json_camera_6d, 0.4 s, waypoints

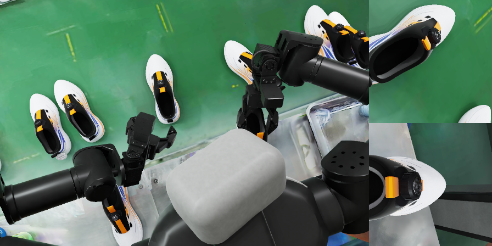R 219 35 949, 3 81 59, -100 3 1, 61. L -88 -8 994, 21 -50 84, 95 31 -5, 92. Camera 1113, 0 -15 -99
{"right": {"position": [0.219, 0.035, 0.949], "rotation": [0.013, 0.587, -0.810, -1.000, 0.031, 0.006], "gripper": 0.061}, "left": {"position": [-0.088, -0.008, 0.994], "rotation": [0.235, -0.808, -0.541, 0.950, 0.308, -0.048], "gripper": 0.092}}

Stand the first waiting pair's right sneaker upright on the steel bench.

{"right": {"position": [0.190, 0.090, 0.978], "rotation": [0.207, 0.547, -0.811, -0.953, 0.300, -0.041], "gripper": 0.020}, "left": {"position": [-0.062, -0.029, 1.004], "rotation": [-0.035, -0.850, -0.525, 0.999, -0.042, 0.000], "gripper": 0.092}}
